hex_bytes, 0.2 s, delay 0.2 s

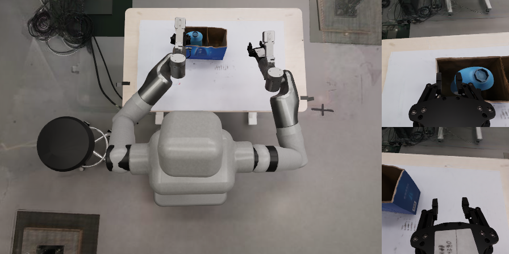R 304 1110 520, -11 55 83, 99 -1 13, 41. L -33 1113 572, 3 56 83, 100 1 -4, 24. Camera 1323, 1 99 13, 100 -1 0

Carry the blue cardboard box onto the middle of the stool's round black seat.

8058008027FB8067FB6607EC7B97FF82E7B97CEBCA
